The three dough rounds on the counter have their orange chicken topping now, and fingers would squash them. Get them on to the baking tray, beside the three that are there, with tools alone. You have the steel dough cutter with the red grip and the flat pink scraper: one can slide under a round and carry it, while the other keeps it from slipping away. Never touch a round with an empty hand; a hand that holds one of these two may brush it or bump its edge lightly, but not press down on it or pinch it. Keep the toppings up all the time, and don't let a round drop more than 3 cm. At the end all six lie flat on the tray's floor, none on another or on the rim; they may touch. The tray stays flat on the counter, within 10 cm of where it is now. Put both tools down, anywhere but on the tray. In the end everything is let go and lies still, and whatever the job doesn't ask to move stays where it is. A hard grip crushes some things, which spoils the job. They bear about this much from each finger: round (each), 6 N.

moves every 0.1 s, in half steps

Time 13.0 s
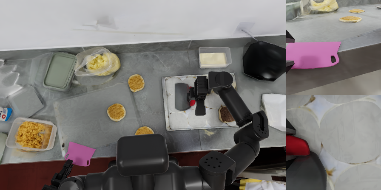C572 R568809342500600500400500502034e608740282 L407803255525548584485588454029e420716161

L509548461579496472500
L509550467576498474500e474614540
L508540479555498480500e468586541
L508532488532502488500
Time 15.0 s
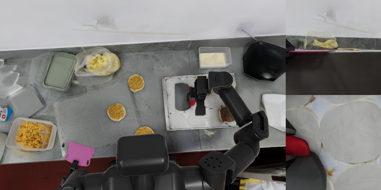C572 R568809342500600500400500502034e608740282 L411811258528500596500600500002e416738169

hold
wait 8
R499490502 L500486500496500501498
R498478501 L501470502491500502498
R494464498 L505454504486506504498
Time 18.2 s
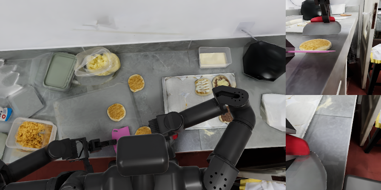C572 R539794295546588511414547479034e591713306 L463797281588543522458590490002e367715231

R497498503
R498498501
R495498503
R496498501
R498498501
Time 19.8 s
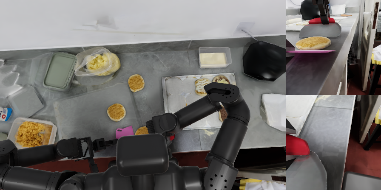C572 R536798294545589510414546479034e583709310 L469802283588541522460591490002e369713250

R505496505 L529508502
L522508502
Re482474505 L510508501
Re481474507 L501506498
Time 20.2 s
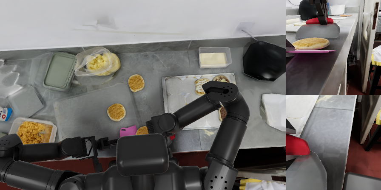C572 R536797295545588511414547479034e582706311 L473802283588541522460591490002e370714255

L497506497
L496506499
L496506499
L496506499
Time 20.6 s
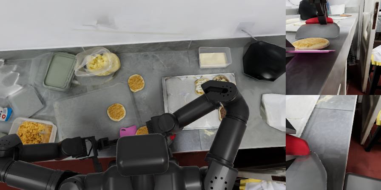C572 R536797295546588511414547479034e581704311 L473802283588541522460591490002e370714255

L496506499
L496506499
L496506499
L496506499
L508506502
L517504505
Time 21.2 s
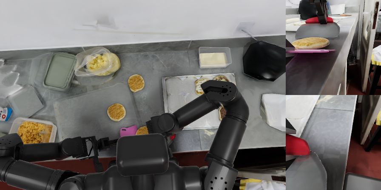C572 R536797295546588511414547479034e580703311 L474802284588542522459591490003e371714257

Re482480505 L533504507
Re477474506 L543504508
L550502508
L552502508
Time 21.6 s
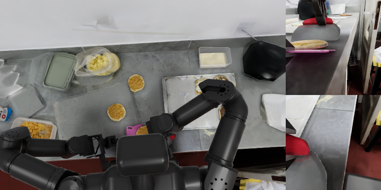C572 R536797295546588511414547479034e578701312 L481802286588542522459591490003e374716264

L542504506
Re480478505 L530504502
R512492503e494466498 L512500501499500498498
R527482508 L502494501500500494498
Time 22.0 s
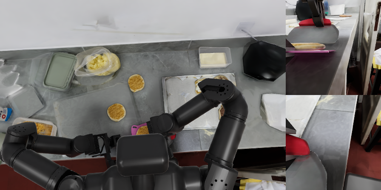C572 R538796295545588511414547479034e579697311 L488802287589541521460591490002e377719269

R554466513 L494484498503500488498
R572452516 L492474500505500483498
R562456517 L485472500505498481498
R542468514 L481472501506498479498
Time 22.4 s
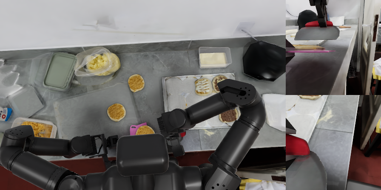C572 R548789297546588511414547479034e590689305 L486798286592531522470595493002e375719266

R519486507 L484480499505498483498
R506496502 L487488501503500490498
L494492500
Re491488502 L497494503
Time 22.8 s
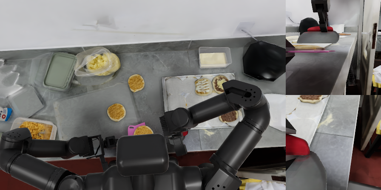C572 R551787298546588511414547479034e593688303 L484795285595523523477597494002e374719263

Re491488502 L501496504
L501496504
L501496504
L501496502
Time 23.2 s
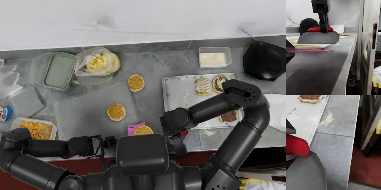C572 R551787298546588511414547479034e592686303 L484795285595523523478597494002e374719263

hold
hold
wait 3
R509500505 L511500505
R521500508 L522500510
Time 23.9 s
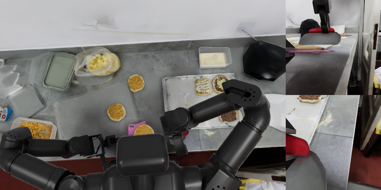C572 R552788298546588511414547479034e594686302 L485795287595523523478597495002e375719265

R549498518502504501490 L548500520
R570498526 L571502527500504500498
R598496536500506500490 L602498537500508500498
R615494543500508500490 L618502546499508502498
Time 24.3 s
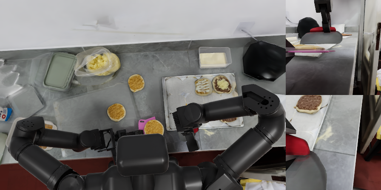C572 R567787303545589510414546480034e606684292 L500795294595524522477597495002e384724277

R626494548502510499490e596520403 L629498551500508500498
R628494547502510499490e588536402 L631498550500508500498
R627496544502510501490 L631498552500508500498
R626494546502510501490 L631498552500508500498
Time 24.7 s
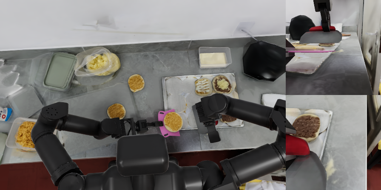C572 R593787312546588508413547483034e621690275 L525795306595525517476597495002e403730292

R626494548502510501490 L630498554500508500498
R628494549502510501490e532550445 L632498554502508501498
R626494546502508499490e524550459 L630498556502506501498
R623498541504510501490 L626498552499506502498
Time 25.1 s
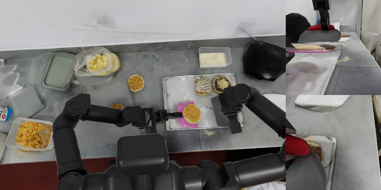C572 R618786321546588506412547488034e626696266 L551794317596525513475597497002e425733301

R605496534502508501490 L606498543
R589494529501506498490 L590498536500504500498
R558494523 L560510523500504508498e557520495
R538496513 L543514516499502516498e540518493
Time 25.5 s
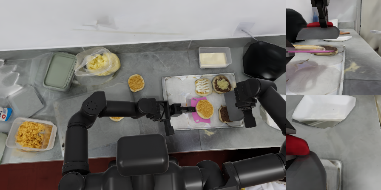C572 R633785326547588505412547491034e626696266 L566795323595530510470595498002e441736302

R517500505 L527520508496500520498
R508500502 L522524502496500522498
R504500501 L513524499497500518498
R504498501 L506520502499500512498e509516492
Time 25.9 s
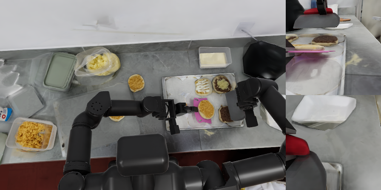C572 R634785327547588505412547491034e626696267 L570799324590542509458591496002e446736302

L492512500500500506498e488522490
L480504496
L462498495
L454494495
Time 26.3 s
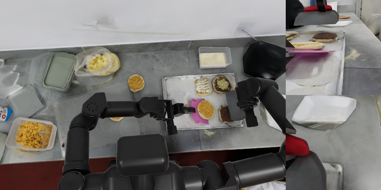C572 R634785327547588505412547491034e626696267 L565800323589544509456590496002e440738301

L445492497
L440490498e436504490
L437494497498498499498e433508485
L437496497497498495498
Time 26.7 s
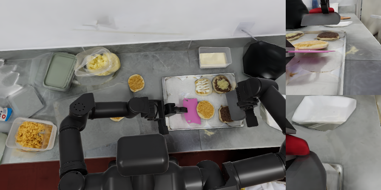C572 R634785327547588505412547491034e626696267 L555797323589544509456590496002e429738300

L446492493500500494498
L455484496
L468480495499500496498
L476482497
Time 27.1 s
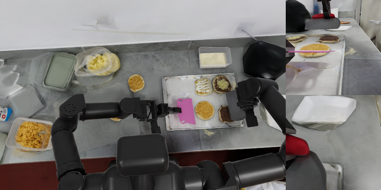C572 R634785327547588505412547491034e626696267 L547794322591540509460592496002e420737298

L486492498
L494498500
hold
hold
R485500500 L485502500
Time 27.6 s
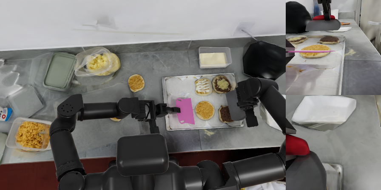C572 R634785327547588505412547491034e626696267 L545793321592539509461592496002e417736297

R472500503 L473500499
R436502505499496502490 L440500498499496502498
R411504506 L414500494499494504498
R384506507499492502490 L385500496498492506498
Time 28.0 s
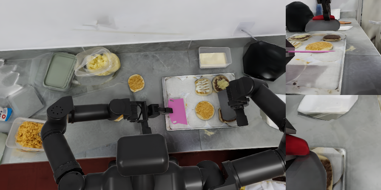C572 R621785328547588506412547490034e623694272 L532792321591540511460592495002e407733293

R369504509500490500490e470490554 L371496494498492508498
R360504508498490499490e464494562 L364498495498490508498
R359508508498490501490 L364496495498490508498
R360508508498488501490 L364496495498492508498
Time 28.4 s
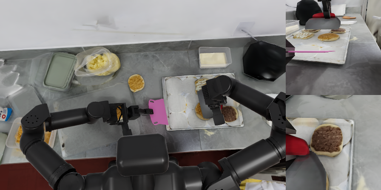C572 R593786330546588509413547486034e615691284 L506791319588545515456589491002e388726281

R362506509498490499490 L364496497500492506498
R362504509498490499490e431508574 L363496499500490506498
R361506506498490499490e428520571 L364496497498490508498
R357510505499490502490 L364494497498490508498
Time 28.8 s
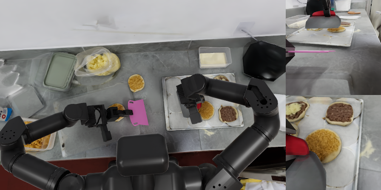C572 R566786332546588511414547481034e601692298 L480789317585549519453587489002e375719265

R357508507500490500490 L364496497498490506498
R359504508500490500490 L363498501498488506498
R360504510500490500490e396524552 L363498501498488508498
R360504510500492500490e394530545 L363496499500488508498
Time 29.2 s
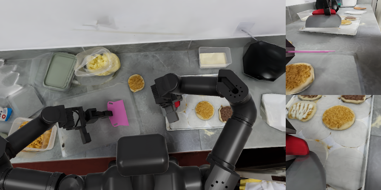C572 R539786335546588514416548476034e581694310 L454789316582552523450585485002e369714250

R357508507498492501490 L365494501500490508498
R367506506498492501490 L381494502498490506498
R380504505499492502490 L397494504501490504498
R406518500 L430512499499494504498
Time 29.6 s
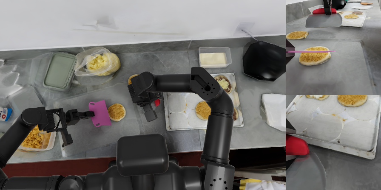C572 R516787337544588516416547472034e562698315 L434788315579555527448584482002e367711241

R427532492 L451526498
R456536487 L474532495
R468530487 L485536494
R485518494e490524499 L493524496
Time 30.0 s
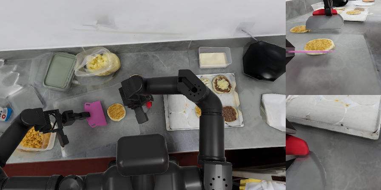C572 R505793335544588516417547471034e552703315 L427793315578556528448583482002e367712241

R495508496e498516499 L497514495
L499506498
L499504498
L499504498
L499504498
L499504498
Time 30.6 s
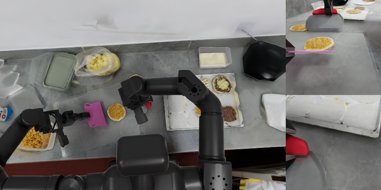C572 R505794335544588516417547471034e552705315 L427794315578556528447583481002e367712242

hold
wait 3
R496504499 L502508501
R492510498 L504514501
R488514497 L506522502
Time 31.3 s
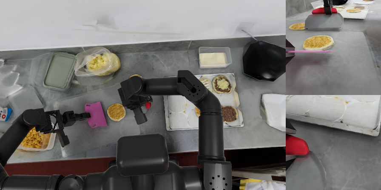C572 R504795335544589516416546471034e551706315 L427796315578556528447583481002e367713243

R488516497 L506526502
R490516497 L510526503501500498498
R492514498 L513522504502500494498
R496510499 L523518507505500489498
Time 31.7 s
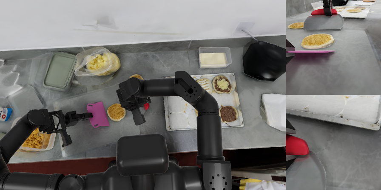C572 R502797334544589516416546471034e549707315 L430799317580552529451585482002e368714246

R498504499e500514500 L527520508506500485498
Re502514499 L533520507504500485498
L535518508502500484498
L539514509500500492498
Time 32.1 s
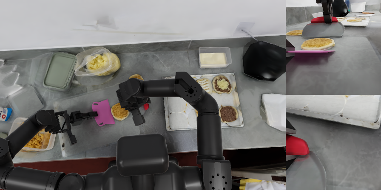C572 R502797334544589516416546471034e549709315 L435802319585543531460590486002e369717251

L541508510
L545506509
L547506509
L547506511
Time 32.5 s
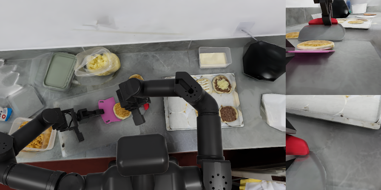C572 R502797334544589516416547471034e549709315 L444802322585541532461591485002e371719255

L545506511
L545506509
L545506509
L536506506
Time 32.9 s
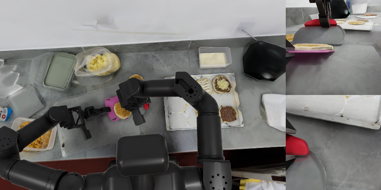C572 R502797334544588516417547471034e550709315 L453802325585541532461591486002e373720259

L526506503
R513492504 L513500499501502498498
R526484510 L503496497501502496498
R550464521 L495484496503500490498
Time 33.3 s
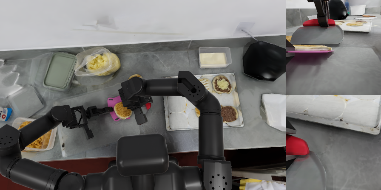C572 R506796335544588515417547470034e553707315 L456801325587539531463592487002e373721260

R569448528 L492472500506500487498
R559452525 L486466498505498489498
R539466517 L484460499505498491498
R517482505 L488466499504500495498
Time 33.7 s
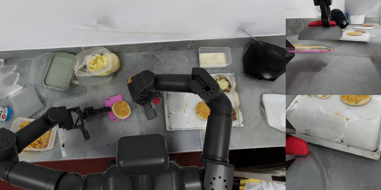C572 R516788339544588516417547471034e562702315 L453796324589532532470595489002e372720258

R506492502 L491474502
L497484503
Re492488500 L499490504
Re492488500 L501494504
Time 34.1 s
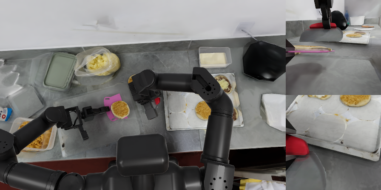C572 R516788339544589516416547471034e562701315 L452794324589532532470595489002e371719256

L501494504
L501494504
L501494504
L501496502
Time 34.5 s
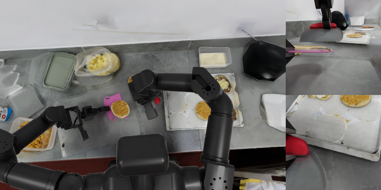C572 R517787339544588516417547471034e562700315 L452793324589532532470595489002e371719256

hold
hold
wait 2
R511500499 L511500499501500498498
R521500498 L521500500
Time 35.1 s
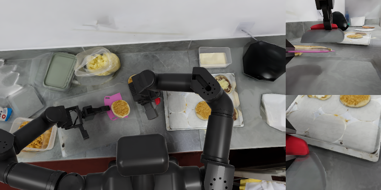C572 R517788338544589516417546470034e564700315 L453793325589531532471595490002e372719257

R554498494501504498490 L551502496499504498498
R575498492501506498490 L574504496499508498498
R605496488500508500490 L606502493501512498498
R623496485500510500490 L623502493501512498498
